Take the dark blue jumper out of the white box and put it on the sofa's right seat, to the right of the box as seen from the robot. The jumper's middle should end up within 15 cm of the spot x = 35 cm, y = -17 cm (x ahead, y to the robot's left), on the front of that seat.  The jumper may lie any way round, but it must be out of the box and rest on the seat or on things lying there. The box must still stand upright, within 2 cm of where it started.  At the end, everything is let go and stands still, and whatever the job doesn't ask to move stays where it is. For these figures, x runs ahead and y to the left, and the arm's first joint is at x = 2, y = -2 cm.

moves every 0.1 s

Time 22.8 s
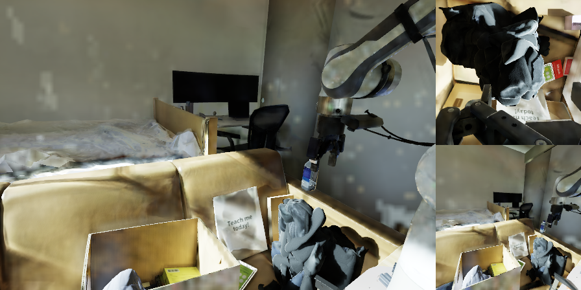C516 R581564405499600499416499446089e615448302

R501504497
R501504498
R501503498
R500502500
hold
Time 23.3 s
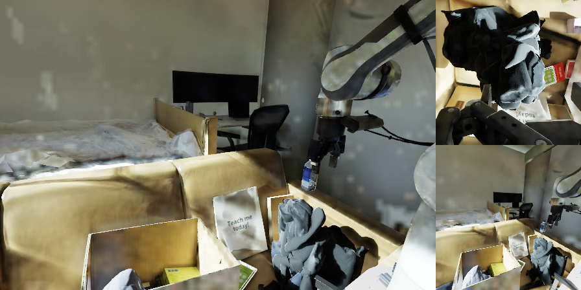C516 R582565404501600499416501446089e615448301

R499501502
R499500502
R499500502
R499500502
R499500502
hold
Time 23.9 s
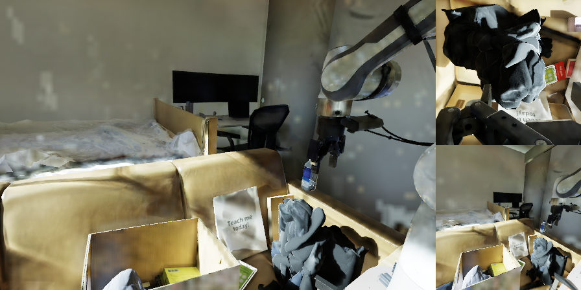C516 R582565404501600500416501446089e614448301

hold
hold
hold
hold
hold
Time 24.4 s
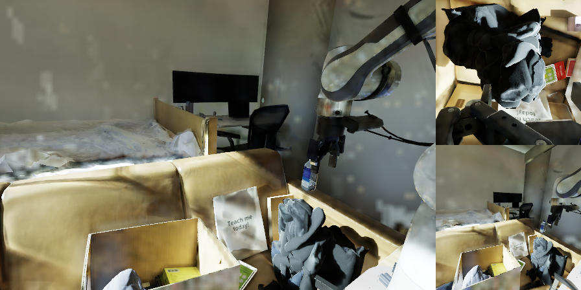C516 R582565405501600500416501446089e614448301

hold
hold
hold
hold
hold
